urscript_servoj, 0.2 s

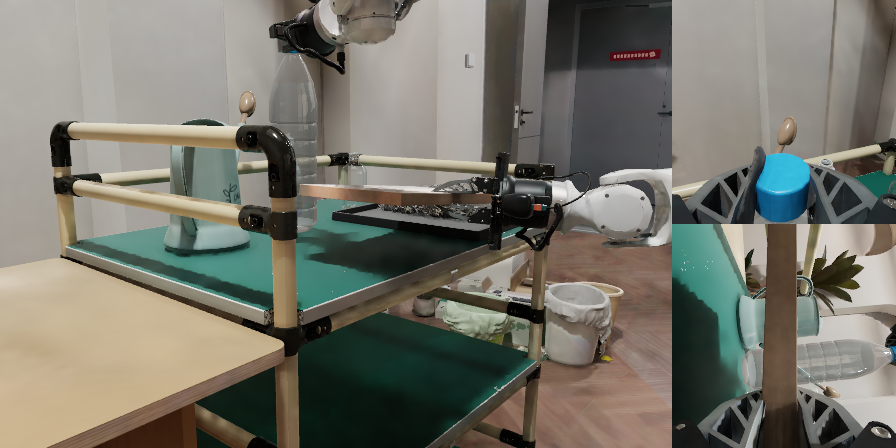R joints -93 -87 60 -88 -83 3 -10, 494 60 128, 90 43 4, 1 -11 99, 18. L joints 161 76 -123 -56 -140 -17 1, 777 100 364, 93 -31 -18, -32 -95 0, 24. Camera 5 829 262, 66 -72 -19, -74 -67 0
servoj([-1.6288, -1.5149, 1.0503, -1.5349, -1.4472, 0.0524, -0.1724]) # right
rq_move(202) # right
servoj([2.8022, 1.3274, -2.1400, -0.9824, -2.4485, -0.2941, 0.0252]) # left
rq_move(183) # left

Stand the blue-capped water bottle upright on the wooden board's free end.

servoj([-1.6292, -1.4714, 1.1168, -1.5909, -1.3763, 0.0032, -0.1466]) # right
rq_move(255) # right
rq_move(255) # left
